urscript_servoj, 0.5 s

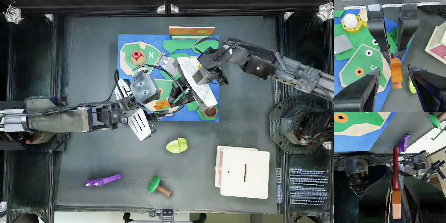R joints -28 3 11 49 65 110, 65 -15 220, -48 55 -69, -85 -48 21, 6. L joints 2 -8 16 16 39 -41, 57 16 253, 19 -68 -71, -85 -48 22, 36. Camera 6 -14 861, 5 2 -100, 0 -100 -2
servoj([-0.4972, 0.0593, 0.1851, 0.8585, 1.1273, 1.9266]) # right
rq_move(228) # right
servoj([0.0354, -0.1448, 0.2735, 0.2832, 0.6858, -0.7117]) # left
rq_move(97) # left

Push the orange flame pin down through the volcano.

servoj([-0.4979, 0.0593, 0.1833, 0.8582, 1.1288, 1.9292]) # right
rq_move(255) # right
servoj([0.0346, -0.1509, 0.2766, 0.2903, 0.6722, -0.7158]) # left
rq_move(255) # left
